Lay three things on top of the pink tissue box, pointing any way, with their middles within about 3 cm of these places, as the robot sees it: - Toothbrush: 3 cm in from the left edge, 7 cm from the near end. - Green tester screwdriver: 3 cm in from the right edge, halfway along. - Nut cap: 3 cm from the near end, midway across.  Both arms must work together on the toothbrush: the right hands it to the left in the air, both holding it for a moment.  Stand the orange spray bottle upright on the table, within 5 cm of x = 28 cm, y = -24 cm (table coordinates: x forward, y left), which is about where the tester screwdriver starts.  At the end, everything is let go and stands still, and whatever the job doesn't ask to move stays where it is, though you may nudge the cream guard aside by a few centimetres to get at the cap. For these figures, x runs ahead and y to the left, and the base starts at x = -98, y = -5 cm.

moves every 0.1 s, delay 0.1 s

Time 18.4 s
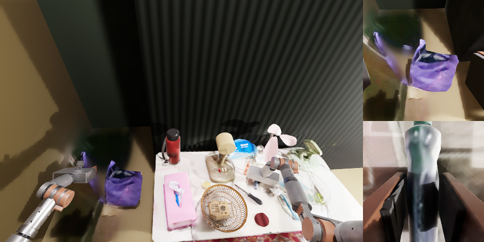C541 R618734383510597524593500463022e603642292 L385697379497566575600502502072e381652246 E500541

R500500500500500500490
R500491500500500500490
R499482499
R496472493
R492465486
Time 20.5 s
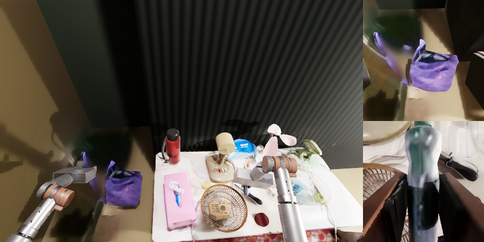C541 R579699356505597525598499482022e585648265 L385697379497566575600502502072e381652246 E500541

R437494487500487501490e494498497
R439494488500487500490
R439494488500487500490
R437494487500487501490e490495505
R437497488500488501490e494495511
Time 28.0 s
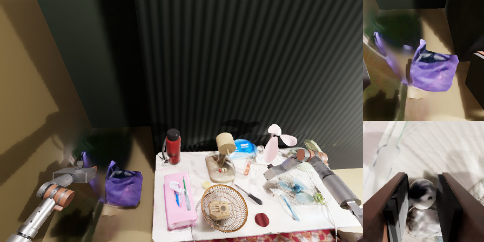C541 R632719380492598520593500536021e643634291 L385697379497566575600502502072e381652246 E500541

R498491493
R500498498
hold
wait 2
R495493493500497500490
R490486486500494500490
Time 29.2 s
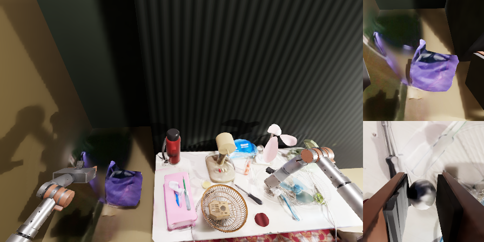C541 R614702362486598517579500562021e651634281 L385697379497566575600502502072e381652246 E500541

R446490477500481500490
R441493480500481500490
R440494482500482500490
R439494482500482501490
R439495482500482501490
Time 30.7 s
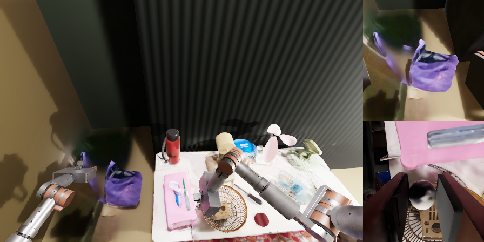C541 R521697333480598498494500600020e602639293 L385697379497566575600502502072e381652246 E500541

R455508496
R469506498
R485503499
R495500499
hold
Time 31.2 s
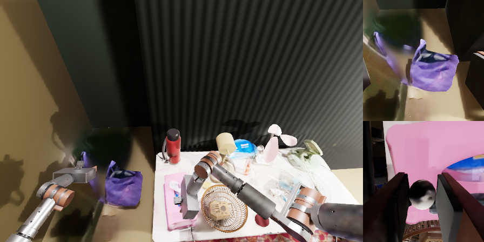C541 R507700332480598498494501600020e588637293 L385697379497566575600502502072e381652247 E500541

hold
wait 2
R500510498500499501490
R500519495500498501490
R500522495
R500522497
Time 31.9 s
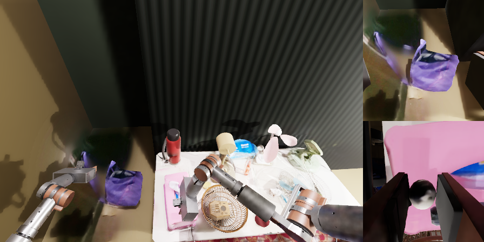C541 R507705331478598498493500600020e588638292 L385697379497566575600502502072e381652246 E500541

R500516498
R500510498
R500504499500499500514
R501501499500499500511
hold
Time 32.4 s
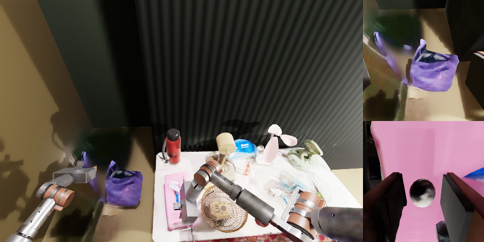C541 R506710331479598498492500600032e588638291 L385697379497566575600502502072e381652246 E500541

hold
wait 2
R501489500
R502478500
R515468500501504501500
R530463501501507501500
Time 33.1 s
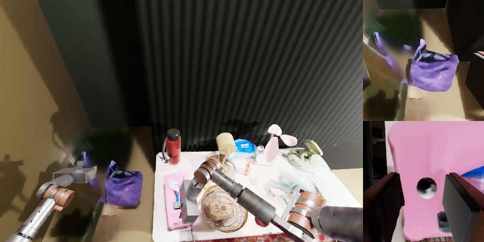C541 R508701330477597499493500600032e593639290 L385697379497566575600502502072e381652247 E500541

R549480500502512502500
R559497500503516503500
R566505497501516502500
R565503498501516502500
R566504498502517502500
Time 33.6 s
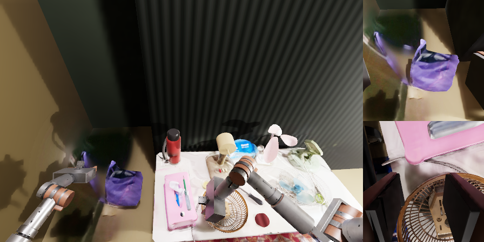C541 R538696330474596508520497598032e619643282 L385697379497566575600502502072e381652246 E500541

R566504497502517502500
R566503496502516502500
R566503497502516502500
R566504496501516502500
R566503496501517502500
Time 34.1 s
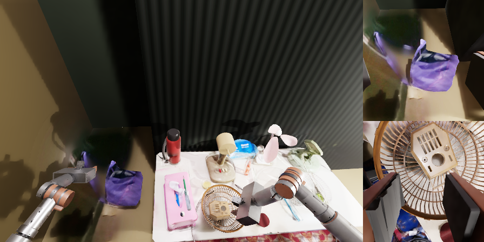C541 R572696330473594520550495587032e648640265 L385697379497566575600502502072e381652247 E500541

R566503496502517502500
R566504495502516502500
R566504495501516501500
R566503495501516501500
R566505495501515502500
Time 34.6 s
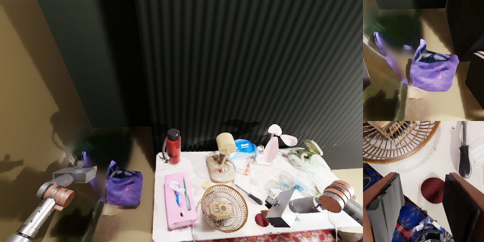C541 R605697329477592532574495567032e671627247 L385697379497566575600502502072e381652247 E500541

R566508494501515502500
R565513495501516502500
R563517495501517502500
R560523495501518502500
R558529495501519503500
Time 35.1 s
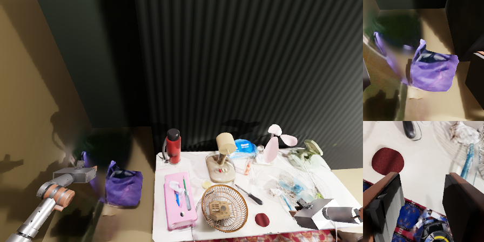C541 R639703329484589542591497541032e680617233 L385697379497566575600502502072e381652247 E500541

R546537502501515503500
R536543509501512502500
R518535513500507501500
R504526513
R499512509
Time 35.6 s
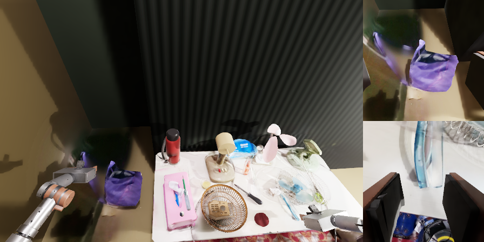C541 R655722332489589545597499524032e675622230 L385697379497566575600502502072e381652247 E500541

R499503503
hold
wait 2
R498507508501498500500
R496514516501497500500
R495519516
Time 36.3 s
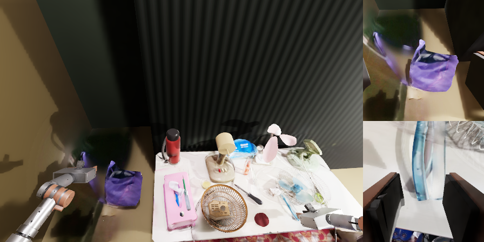C541 R654725335489588545597499526032e673625233 L385697379497566575600502502072e381652247 E500541

R495521513500499501500
R496516507
R498509503
R500504500500500500492
R500501499500500500492
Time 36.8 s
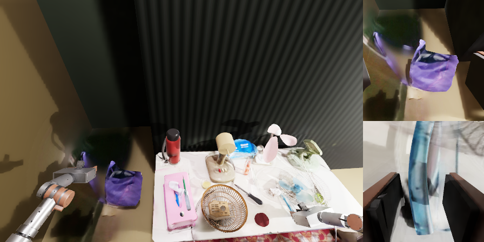C541 R653732339487588545596500527027e669630239 L385697379497566575600502502072e381652247 E500541

R500500499500500500489
R500500499500500500490
R500501499500500500487
R501501499500500500488
R502500493500500500489
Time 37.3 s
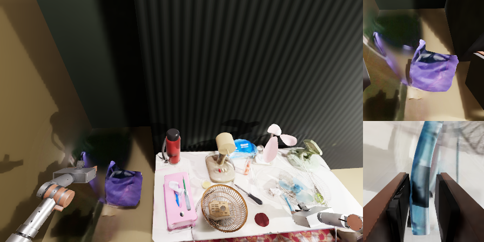C541 R652732339487588545596500527019e669629238 L385697379497566575600502502072e381652247 E500541

R503499488500500500489
R504495486500500500489
R504491486
R499476491
R494463495
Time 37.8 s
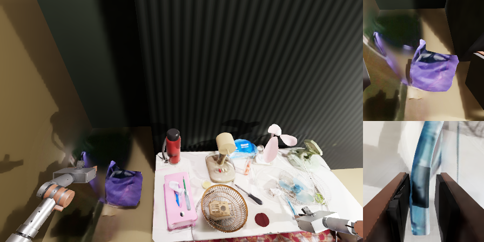C541 R653727332487588545596501527019e671626233 L385697379497566575600502502072e381652247 E500541

R492467500
R491476501
R495487501
R499497500
hold
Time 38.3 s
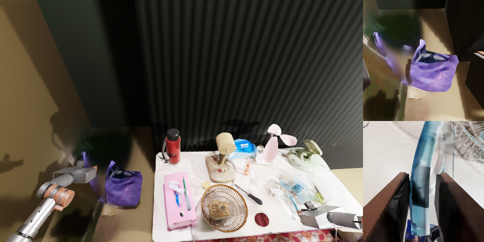C541 R649716333487588546596500527019e675622230 L385697379497566575600502502072e381652247 E500541

hold
hold
R496494500500497500490 L509496497499503501464
R491489500500494500490 L519492494499506501464
R483479500500490500490 L535485490498511501483
R477472499500487499490 L546479486497515502500
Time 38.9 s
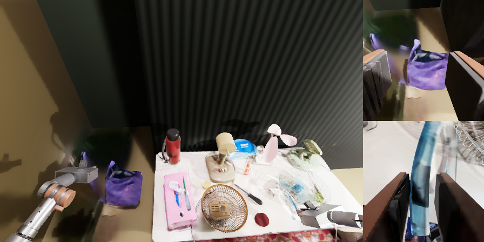C541 R645711333483588544594501535018e678619232 L393694376503568573600503493039e380652247 E500541

R471469500500483499490 L552477485498517503500
R466468500500481500490 L554478484498518503500
R461472501500481500490 L556482483497518503500
R457478501500481500490 L557484483497518503500
R454484503501481500490 L559488483497519503500
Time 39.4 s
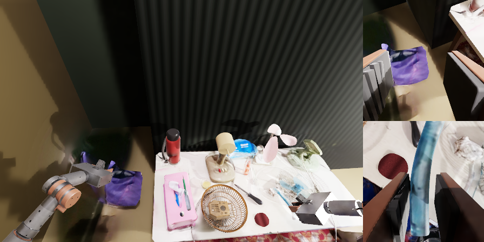C541 R626697333470588536577501564018e683613242 L422684368522573565592507461037e378651252 E500541

R452489504501481500490 L559491483497518503500
R451493505501482500490 L559495483497518503500
R450495506501482500490 L560497483497518502500
R449495505500482501490 L559499483497518502500
R449495506501483501490 L559500483497518503500
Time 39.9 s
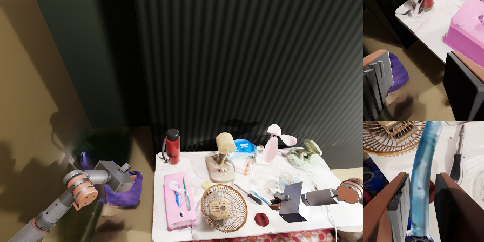C541 R601693333459588523550500587018e677619257 L453681359538578550573508432037e383651264 E500541

R449495506501483501490 L559500482497518503500
R449495505500482501490 L560499482497517503500
R449495506501482500490 L559499483498517503500
R449495506501483500490 L559499483498518502500
R448495505501483501490 L559499482497518502500
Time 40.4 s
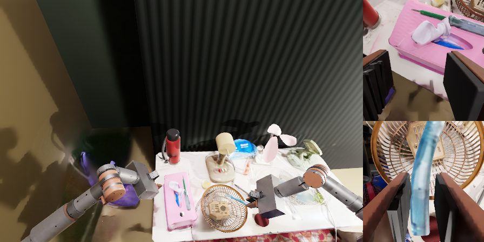C541 R575692335455589509519500598018e661630272 L485682349547583531546507412037e397647279 E500541

R448495505501482501490 L559498482497517503500
R453495504500483501490 L559498483497517503500
R456495504500485501490 L559499483497518503500e535475537
R468497503500490501490 L557499483497517503500e535471536
R478497503500493500490 L554498485498517503500
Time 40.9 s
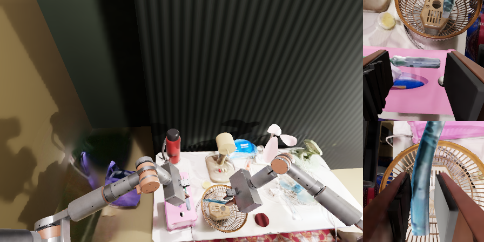C541 R551691336452588496491500600017e644635286 L515683340548587509515503401037e415638293 E500541

R489499501500496500490 L541498488498512502500
R496499501 L529497492499508501500
L514499496499504501500e510489509
L503499500e500495507
hold
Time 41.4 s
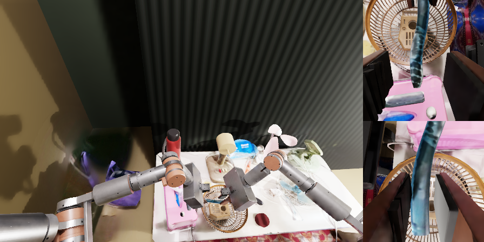C541 R550691336453588494488500599017e640636289 L529682336547588501501501400037e427629300 E500541

hold
hold
L502509501500502499500
L502517502500505499500
L504520501500504500500
L507520501
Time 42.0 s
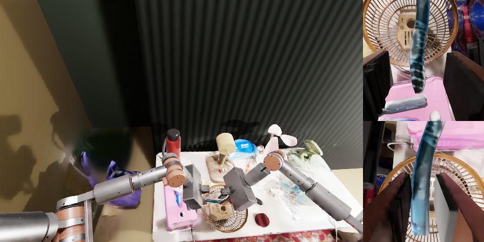C541 R550691336453588494488500599017e640636288 L529688337547588499496501400037e427628301 E500541

L507514500500501500495
L505509499500500500495
L502504499500500500472
L500501500500500500473e498497506
L500500501500500500492e497496506
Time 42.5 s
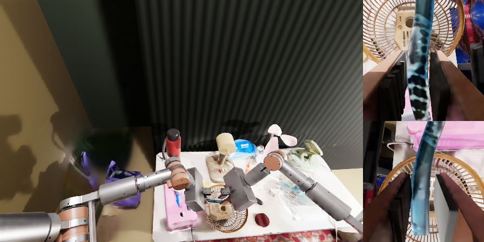C541 R550691336453588494487500599017e640636288 L532692336548588498496501400015e429627300 E500541

L500500501500500501493
L500500500500500500493
L500500500500500500493
hold
hold
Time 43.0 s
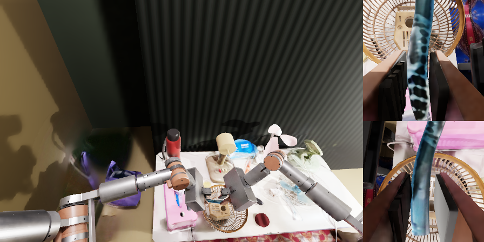C541 R550691336453588494487500599017e640636288 L532692336547588498496501400015e429627301 E500541

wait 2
R500500500500500500518
R500500500500500500518
R500500500500500500507
hold
R507491501
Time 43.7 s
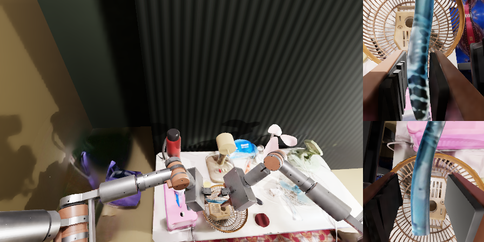C541 R550691336453588494487500599034e642635288 L532692336547588498496501400015e429627301 E500541

R515482502
R527481508502507502500
R535482513504513504500
R537496515506521505514 L497500500500495500490
R534507519507528507514 L494500500500490500490
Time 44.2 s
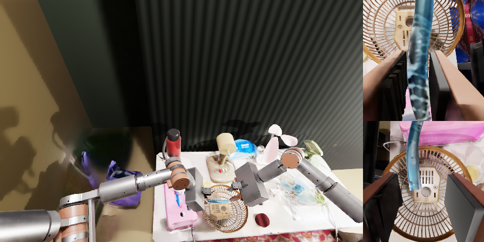C541 R562682343447584510507493600044e653633280 L532692337548588500499501400015e428628300 E500541

R534514516507529508500 L490501499500482500490
R534514518507529508500 L486501499500476500490
R534515516507529509500 L484502497500473500490
R533514517507529509500 L484502497500472500490
R533515516506529509500 L484502497500472499490
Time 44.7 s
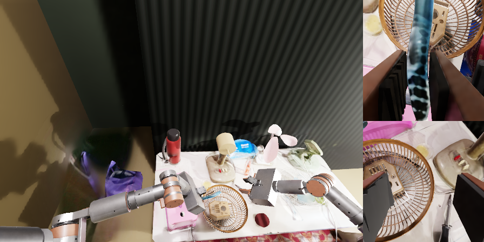C541 R581688354451572550560486579048e658637254 L524692337542588521543501410015e425637289 E500541

R532514518507529509500 L485501497500472499490
R532514517507529509500 L484502497500472500490
R532513518507529509500 L484501497500472500490
R530514519507530509500 L484501497499472500490e509504481
R529513520507530509500 L484500497499472500490e510501486
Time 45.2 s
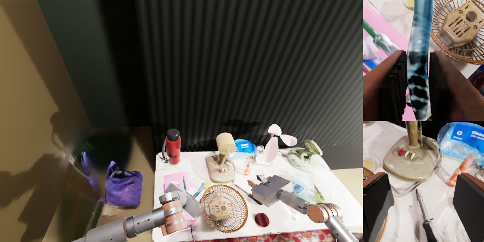C541 R598694365477555580594490533048e637646235 L515693336526588540584500446015e428643275 E500541

R524516523507526509500 L484500498501472500490
R520520528506523508500 L484502497500472500490
R512527539503513505500 L484503497499472500490
R505532547501504502500 L485502500501472500490
R502524540 L484505500501476500490
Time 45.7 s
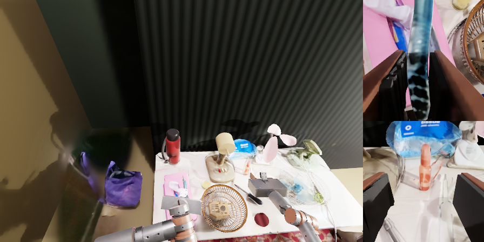C541 R607708381500548588600500501048e614652239 L506694334501588547600500498015e432642272 E500541

R500516529 L482507500500479501490
R499508515 L483511499500488501490
R500501505 L485513501
L490510500
L497503500
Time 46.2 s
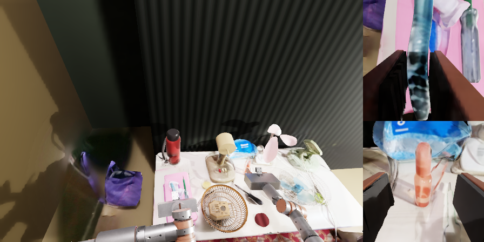C541 R607712389500548588600500501048e617652252 L497699334490588546599502516015e431641276 E500541

hold
hold
R500508505 L498509499
R500517509 L496518498500500499490
R499522515500499500500 L496521497
R499526519 L497521498
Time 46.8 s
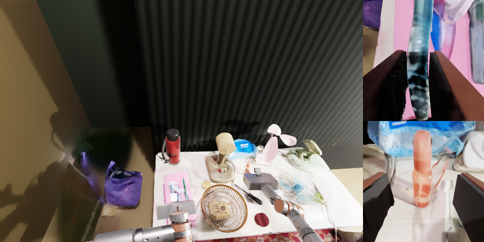C541 R607719392499548588600500501048e619651259 L497704333492588547599500516015e429642275 E500541

R500522522 L498515499e502503489
R500516523 L499509500e503502489
R500509519500499500494 L500504499499499500514
R500504514500499500494 L500501500500500500511
R500501507501500500469
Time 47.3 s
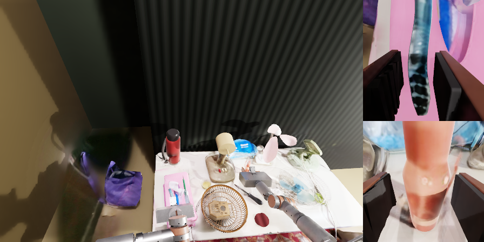C541 R606727401498548588600501502044e624647274 L496709333492588546599500517027e429643272 E500541

R500500502501500500471
R500500500500500500489 L500491499
R500500500500500500490 L500482498
R499496499500500500490 L491472494
R499492499500500500490 L482464490
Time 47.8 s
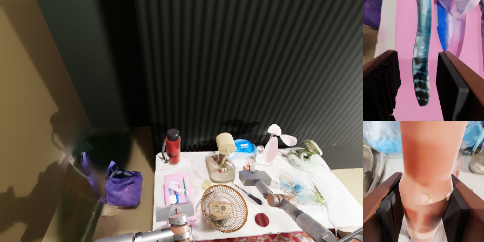C541 R607726402498547588600500502025e624646276 L495701332492588547599500516026e427644270 E500541

R501491498 L466472487e476514482
R501492497 L455481485e466517476
R500496498 L452486483
L455486485
L467490489
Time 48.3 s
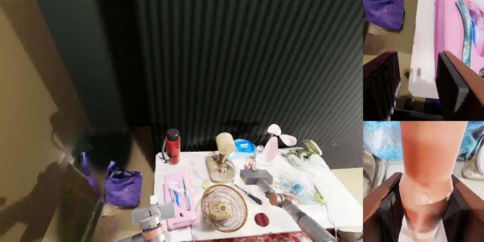C541 R607723401499547588600501501025e624648272 L474689325492588547599500517026e415650262 E500541

L478494492e487505482
L489498496e497503485
L497501498
hold
hold
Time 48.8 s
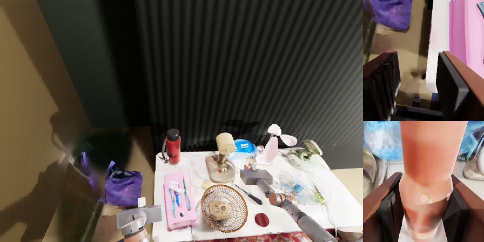C541 R607723401499547588600501501025e625648270 L467688323492588547599501516026e409652257 E500541

R506500489
R511500479499500500490
R517502466
R520500459499500499490
R516508465
R511514476498500500490
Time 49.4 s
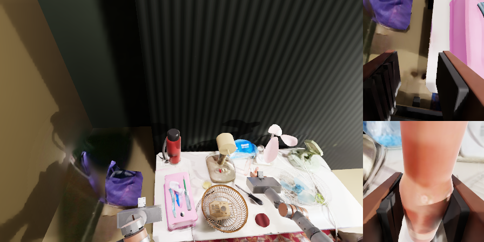C541 R614723385499548588600500502025e629649258 L467688323492588547599501516026e409652257 E500541

R505512489
R502508497
R500503501
hold
hold
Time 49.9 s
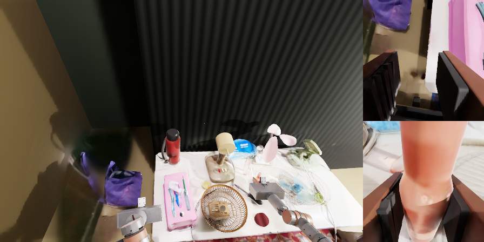C541 R616727383498549587600500502025e632649256 L467688323492588547599501516026e409652257 E500541

hold
R500500500501500500525
R500500500500500500525
R500500500500500500510
hold
